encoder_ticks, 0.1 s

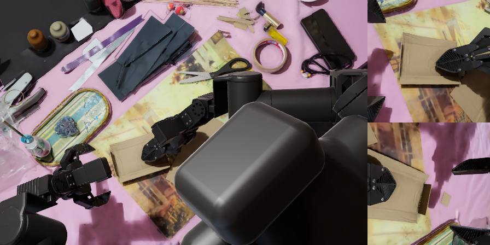R joints -2 -30 47 -108 7 29 38, 270 59 23, 8 72 -69, 99 -11 0, 0. L joints -10 56 -42 -111 -17 11 -60, 303 170 47, -3 -44 -90, -94 31 -12, 108. Camera 90 79 1204, 15 -12 -98, -63 -78 0
2027,1704,2587,814,2127,2373,2486,0,1940,2690,1572,783,1855,2177,1365,108

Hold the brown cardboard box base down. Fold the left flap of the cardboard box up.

2029,1703,2587,817,2128,2378,2485,0,1934,2655,1544,791,1816,2178,1366,108
